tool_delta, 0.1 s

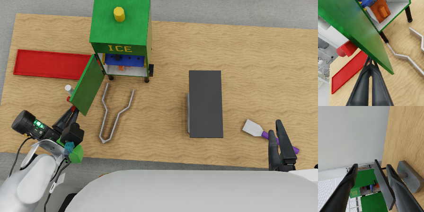R 213 623 103, -2 26 97, 1 97 -26, 40. L -164 689 170, 39 26 89, 69 55 -46, 0. Camera 811, 0 97 24, 100 0 0

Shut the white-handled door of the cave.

R500500500500500500501 L518526502501499486500
